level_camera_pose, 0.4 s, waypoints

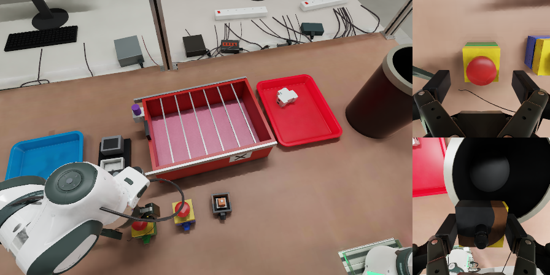R 647 433 477, 2 100 0, 100 -2 8, 63. L -202 680 100, 0 100 0, 98 0 19, 83. Camera 790, -1 88 48, 100 1 0
R662608369502600500600498508063 L449670275500600500598500519083

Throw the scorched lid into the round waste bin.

R666610371500600500599500513023
